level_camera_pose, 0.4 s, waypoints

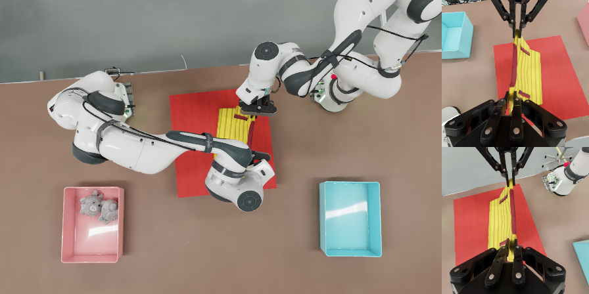R 101 1251 58, 6 93 36, 99 0 -17, 12. L 127 1248 247, -3 93 -36, -100 0 7, 11. Camera 1519, 0 100 9, 100 0 0
R525813264506593536599500483012 L532812312497593464400500507011

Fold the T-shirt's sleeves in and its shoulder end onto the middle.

R525813264506593536599500483000 L532813312498593464400500507000
